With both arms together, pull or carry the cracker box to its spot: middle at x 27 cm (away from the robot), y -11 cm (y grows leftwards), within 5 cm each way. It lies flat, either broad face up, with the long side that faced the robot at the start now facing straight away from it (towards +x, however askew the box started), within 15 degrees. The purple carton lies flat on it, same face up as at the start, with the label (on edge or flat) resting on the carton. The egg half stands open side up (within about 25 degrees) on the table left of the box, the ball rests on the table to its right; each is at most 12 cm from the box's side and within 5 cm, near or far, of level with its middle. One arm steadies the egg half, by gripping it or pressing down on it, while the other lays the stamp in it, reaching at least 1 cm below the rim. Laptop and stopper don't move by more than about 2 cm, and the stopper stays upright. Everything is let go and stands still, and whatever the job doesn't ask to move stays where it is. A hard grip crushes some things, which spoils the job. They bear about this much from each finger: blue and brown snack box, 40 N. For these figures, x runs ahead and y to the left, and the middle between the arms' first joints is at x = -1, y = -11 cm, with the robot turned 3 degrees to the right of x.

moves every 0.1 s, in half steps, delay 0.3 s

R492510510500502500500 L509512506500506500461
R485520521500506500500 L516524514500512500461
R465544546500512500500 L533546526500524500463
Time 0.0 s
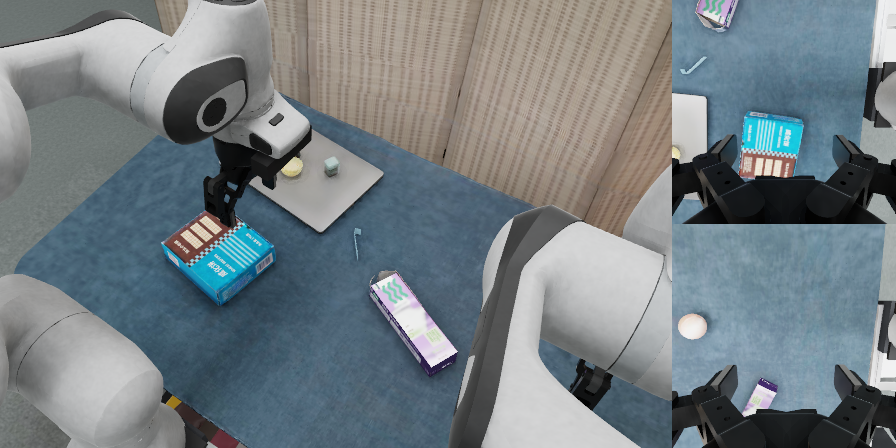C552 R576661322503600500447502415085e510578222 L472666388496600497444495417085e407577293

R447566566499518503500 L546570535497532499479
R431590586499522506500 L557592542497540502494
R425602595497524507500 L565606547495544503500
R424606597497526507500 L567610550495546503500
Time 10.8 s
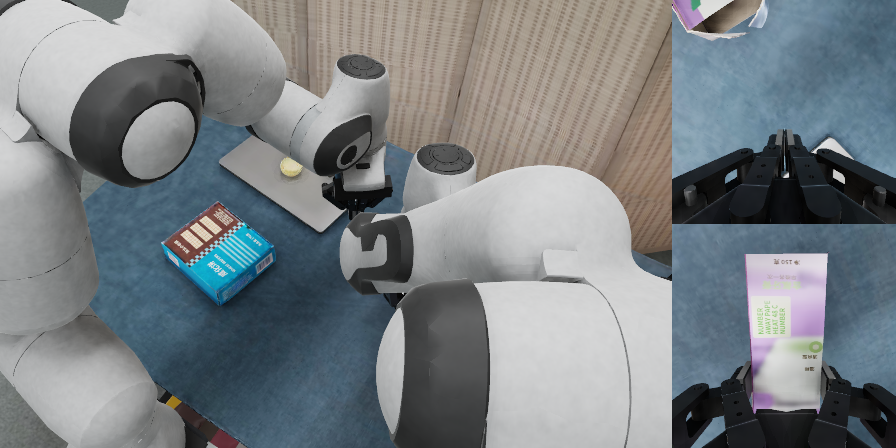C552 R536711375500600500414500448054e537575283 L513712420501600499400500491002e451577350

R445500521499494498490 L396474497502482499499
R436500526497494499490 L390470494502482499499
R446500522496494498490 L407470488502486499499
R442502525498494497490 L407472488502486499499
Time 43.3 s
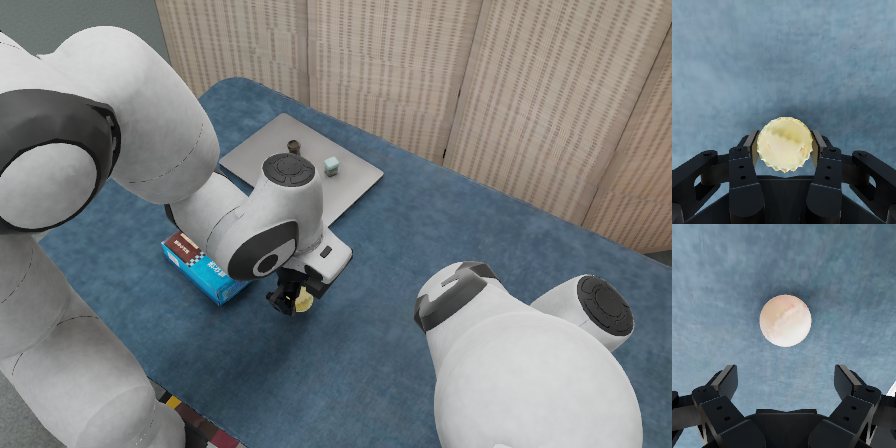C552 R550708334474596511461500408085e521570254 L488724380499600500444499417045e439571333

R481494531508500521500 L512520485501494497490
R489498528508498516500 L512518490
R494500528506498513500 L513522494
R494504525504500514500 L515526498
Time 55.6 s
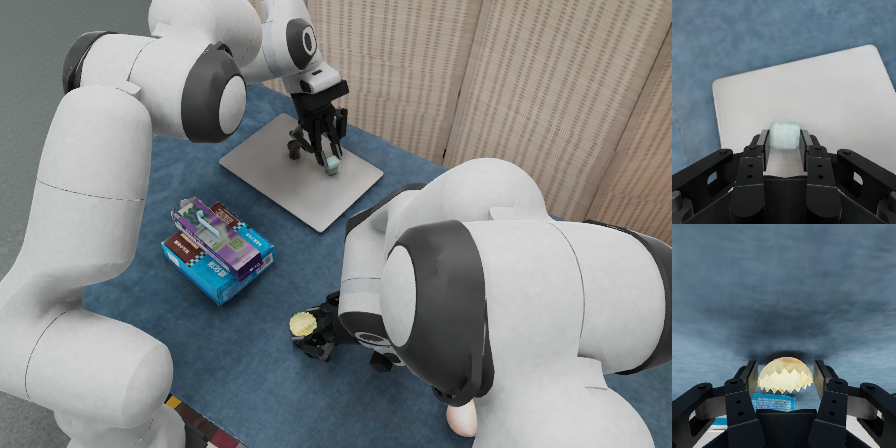C552 R489731373434570528461500408050e539588304 L502724467527588462419500442027e450611390

R502494499500500500485 L499454498
R502492499500500500485 L498446497
R502494499 L496444493
R501494497 L495448492
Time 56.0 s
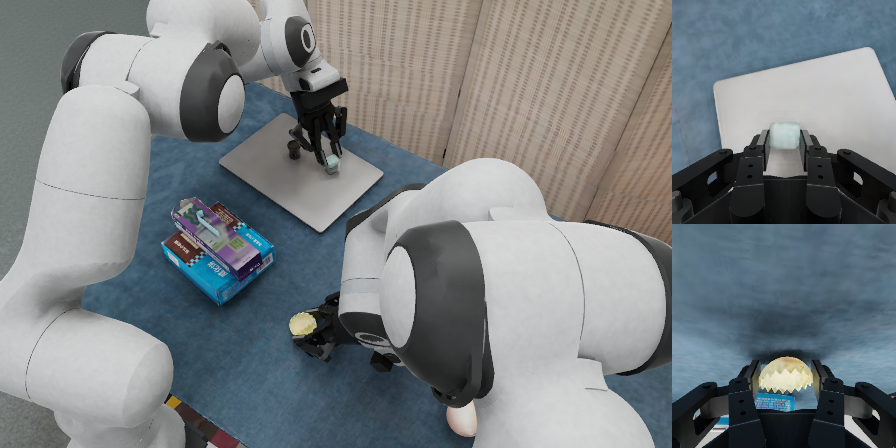C552 R489731373434570528461500408045e539588304 L502722467528588461418500442027e450611390

R501496494 L494458490
R501498494 L494464490
R500500493 L494468487
R500500493 L494468487
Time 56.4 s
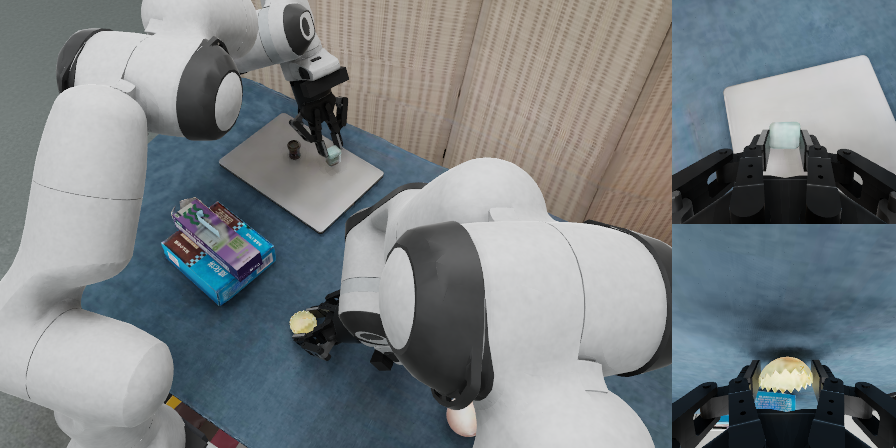C552 R489730373434570528461500408045e539587303 L502716468528588461418501442027e449610389

R500500493 L493468488
R500498496 L493466488
L493472488
L493476488
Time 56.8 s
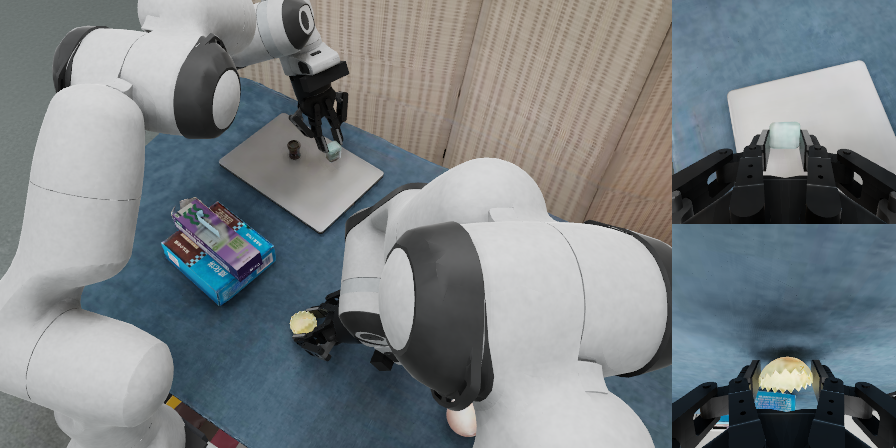C552 R489730373434570528461500408045e538587303 L502714468529588461418501442027e449608388

L493482488
L493486488
L493486488
L493486488
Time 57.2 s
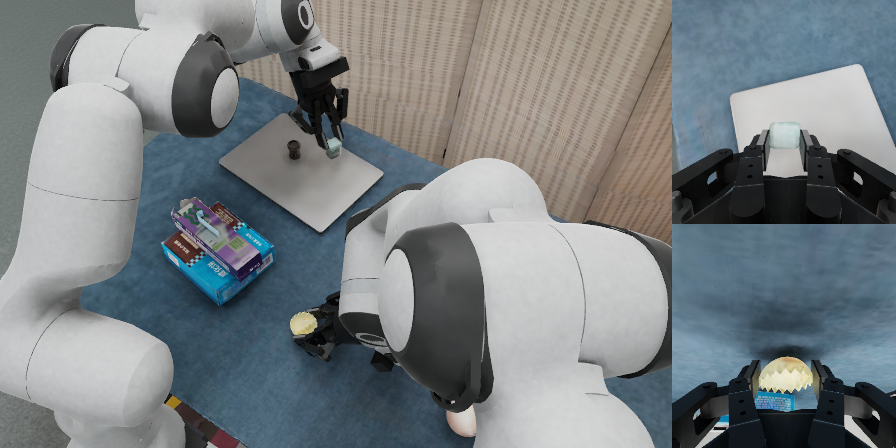C552 R490730372434570528461500408045e538587303 L502711468529588461418501442027e449607388

L493488488
L492490491
L492496491
L492502491
L493504493
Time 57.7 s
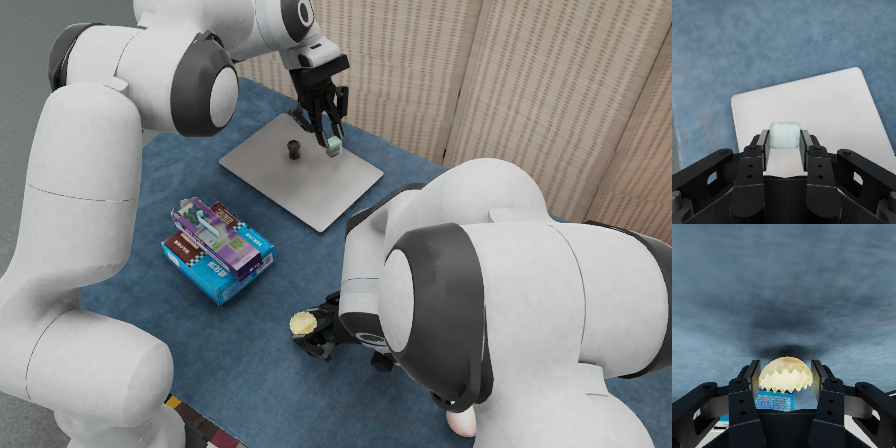C552 R489730372434570528461500408045e538587303 L502710468529587461419501442027e449607387

L494506499
L497504502
L499504506
L500502507
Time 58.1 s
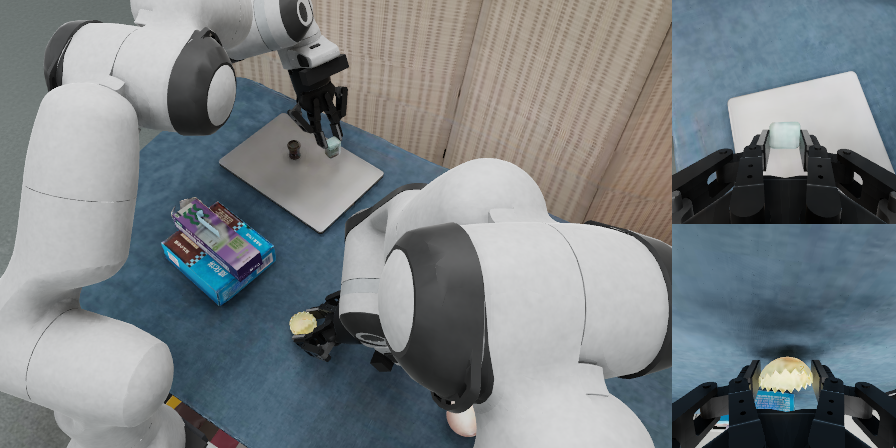C552 R489730372434570528461500408045e538587303 L502709466528587460419500442027e448605387

L502502506
L500502504
L502502503
hold
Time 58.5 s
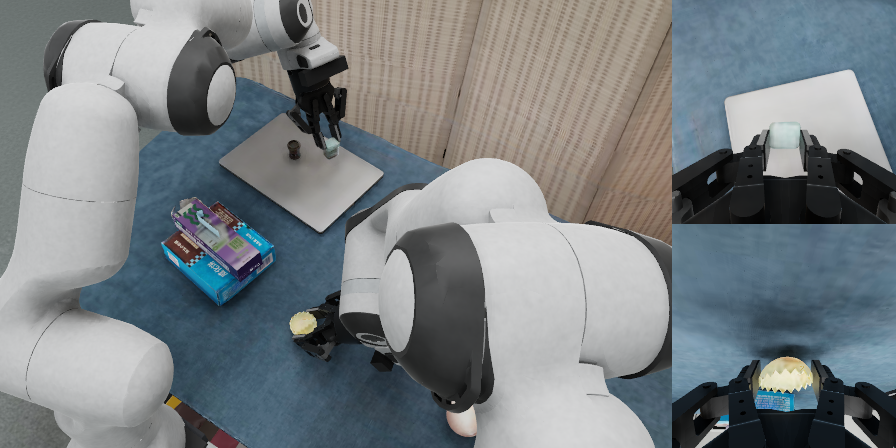C552 R489730372434570528461500408045e538587303 L501709466528588460419499442027e448605387

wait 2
R500502500 L497502483500498500490
R500504500 L489502464500494500490
R500504500 L479502437500490500490
R500506500 L473498413500484500490
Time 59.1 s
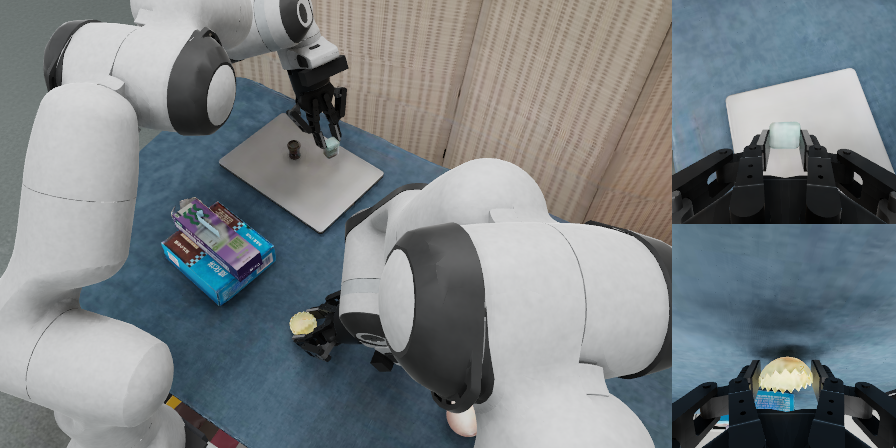C552 R489730372434570528461500408045e538587303 L501710466528588461419500442027e448605386

R500506500 L470492400499482498490
R500508500 L470486392500480496490
R501508502 L473484389498478494490
R499508503 L473486389498476494490
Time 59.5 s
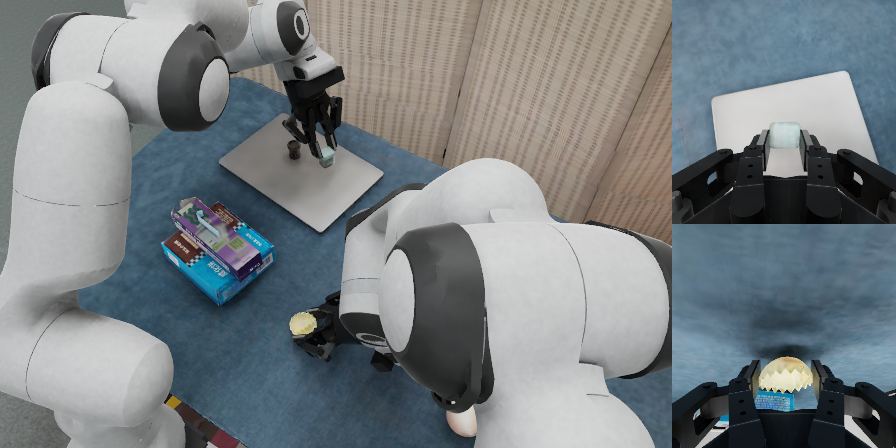C552 R489730372434570528461500408045e538587303 L498712460527589463421499439027e447600382

R499508503 L482486415498480494490
R499508503 L483488416498480494490
R499508503 L483488416500478493490
R499508503 L480490408500476493490
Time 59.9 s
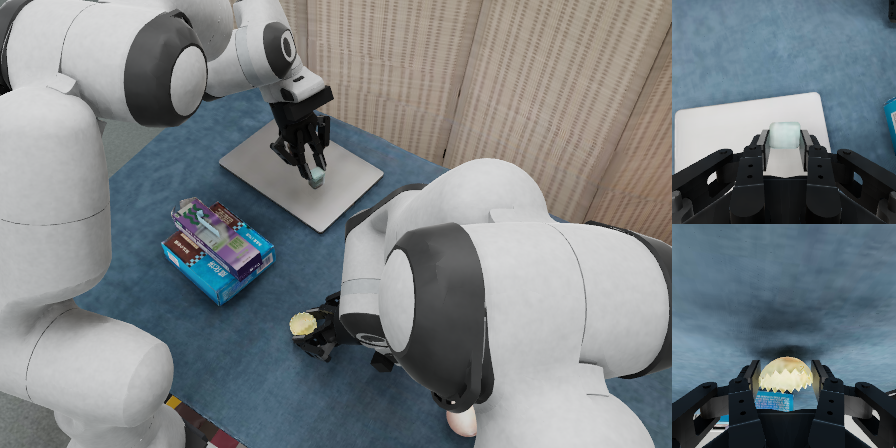C552 R489730372434570528461500408045e538587303 L493712446529589465425498434027e444589373

R499508503 L486490426500480493490
R500506504 L484488422500480493490
R502504506 L485486420500478493490
R503502508 L482488412500476493490
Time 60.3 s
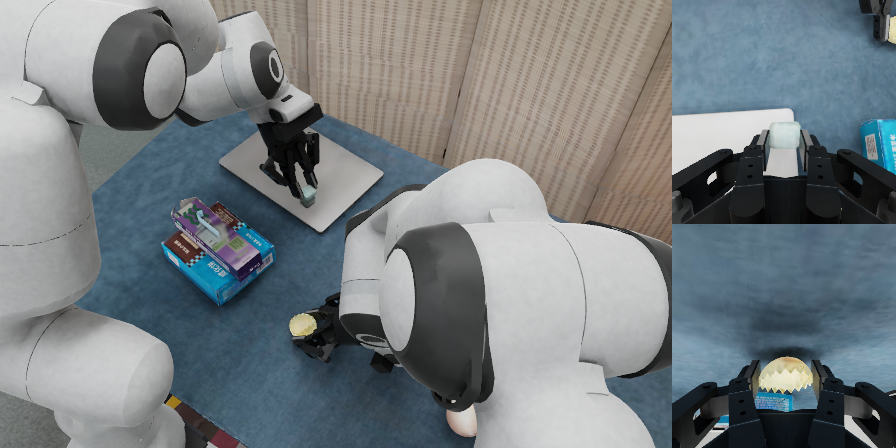C552 R489731372434570527461499408045e539587303 L489712434531589467430498428027e441582365

R503500508 L486488429501480494490
R503500508 L485486427501480494490
R500500504 L485484424501478494490
L484486415500476493490
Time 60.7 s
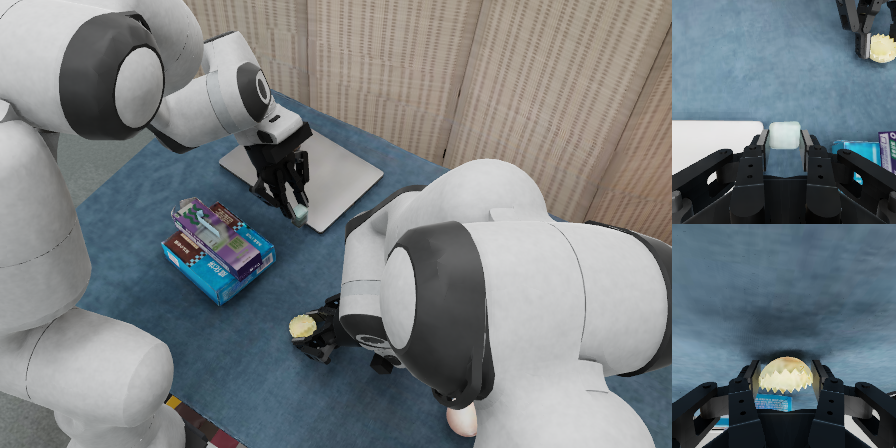C552 R489731372433570527461499408045e539587303 L485713422534589469436498423027e439577356

L490486431500480493490
L489486426503480493490
L488486425503480493490
L487488416503478493490
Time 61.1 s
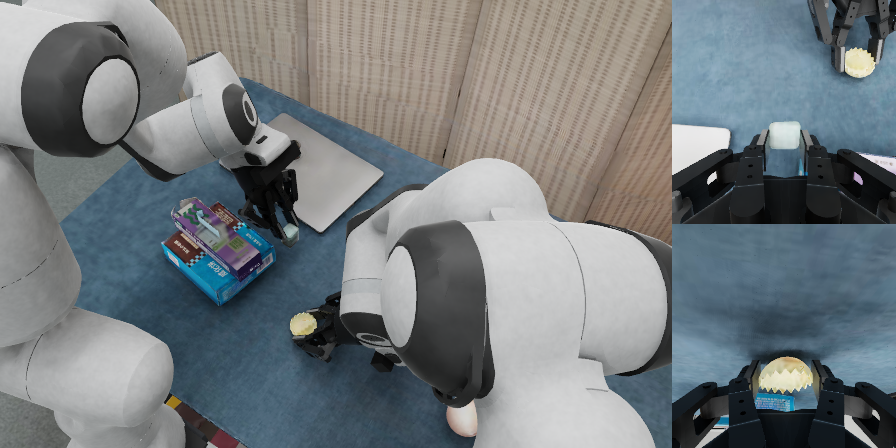C552 R489731373433569527461500408045e539588304 L481713411536589471442497419027e436574348

L493486433503482493490
L497492431503484493490
L502494435505486492490
L506500437505488492490
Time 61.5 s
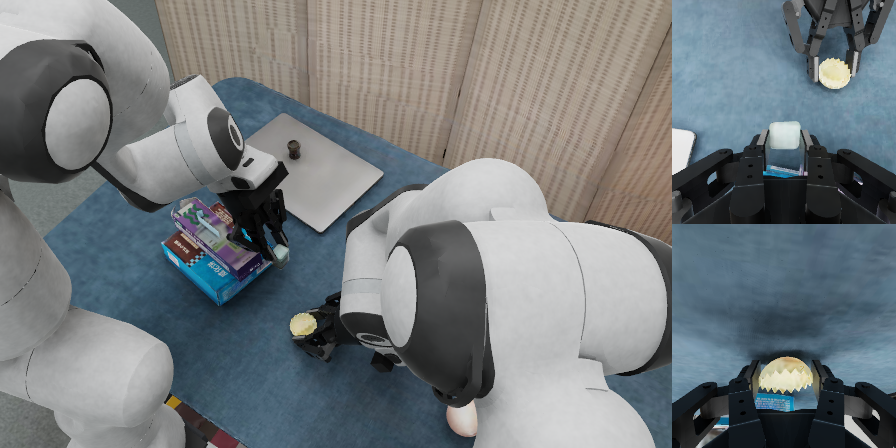C552 R489731373433569527461500408045e539588304 L477714400538589474448497415027e433571339

L506500442505492492490
L507498455505494492490
L510496468505496492490
L514494477504496491490
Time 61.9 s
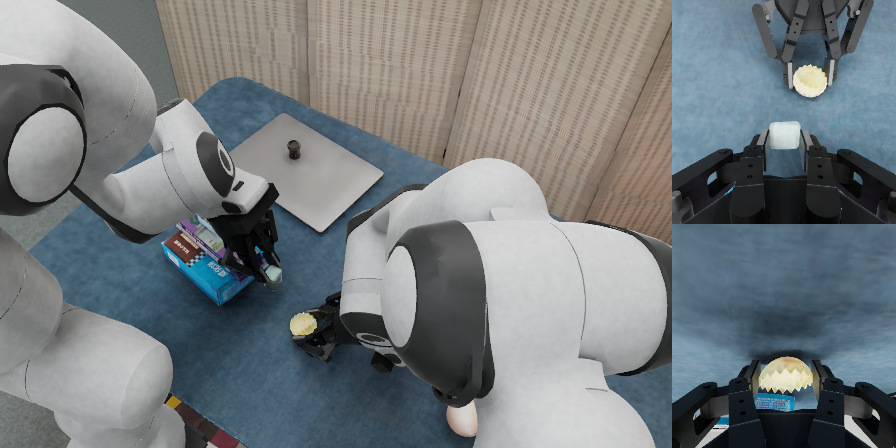C552 R489731373433569528461500408045e539588304 L475715389538589476453497412027e431570331

L516494480504496491490
L518494484504496491490
L518494484505496492490
L519494486505498492490
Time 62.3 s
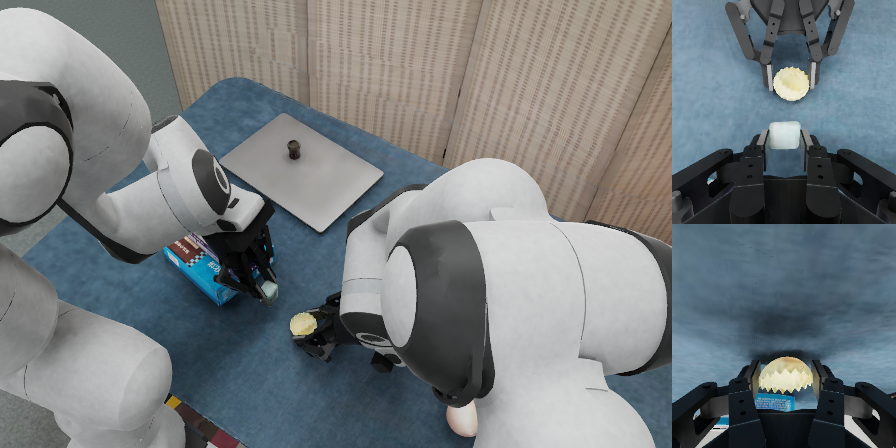C552 R489731373434569528461500408045e539588304 L473717383538589476453497412027e430569328

L518494484505498492490
L519492488504498491490
L518490495504498491490
L519488500505496490490
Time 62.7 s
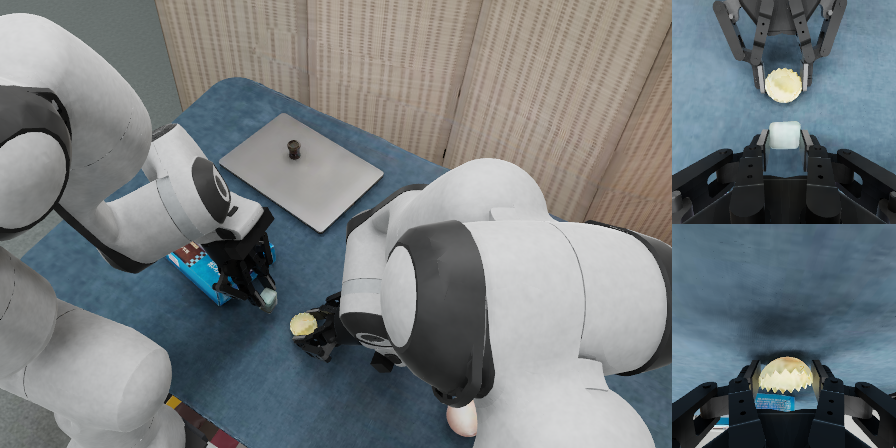C552 R489731373434569528461500408045e539588304 L473718381538589476454496411027e430569327

L519488504506496491490
L519486504505496492490
L518486503505498492490
L517488501503498493490
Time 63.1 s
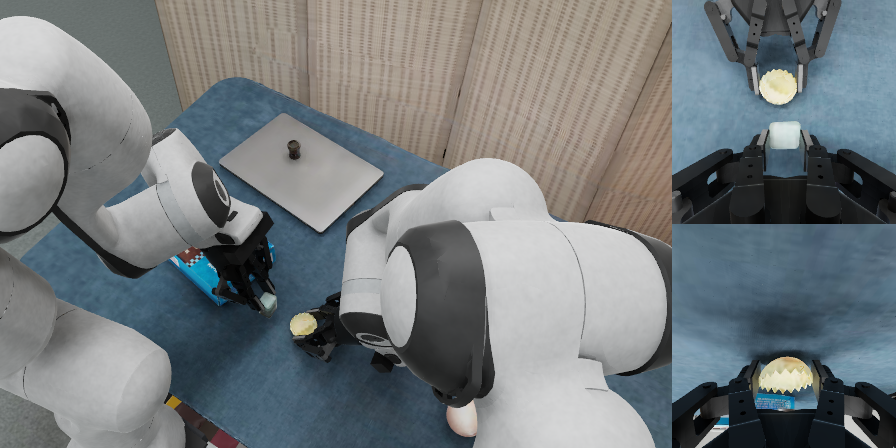C552 R489731373434569528461500408045e539588304 L473718379539589476454497411027e430569326

L511492503501498494490
L506496501
hold
hold
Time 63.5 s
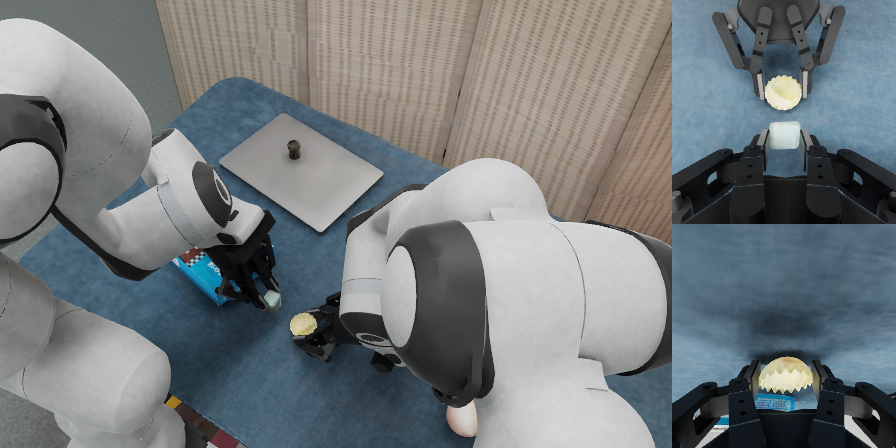C552 R489731373434569528461500408045e539588304 L475717380541589478454499411027e430569325

hold
L514504491
L530506484
L548510475
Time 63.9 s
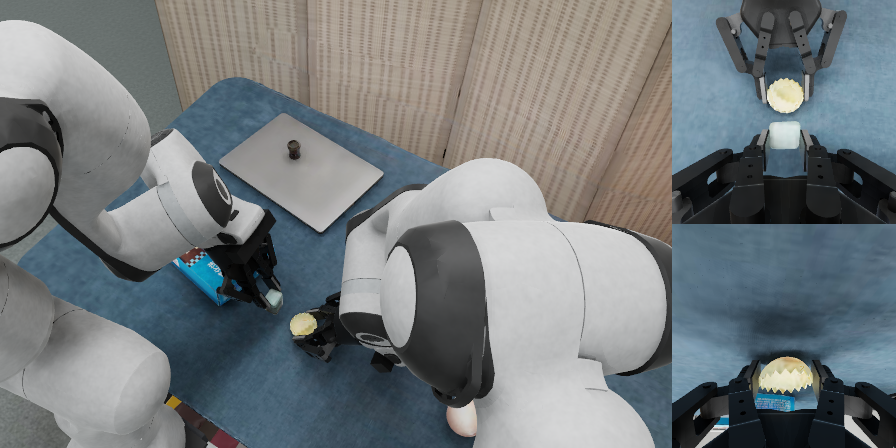C552 R489731373434570528461500408045e539588304 L475717380542588479455500411027e430569324

L559512470
L543514478
L539516480
L534520483
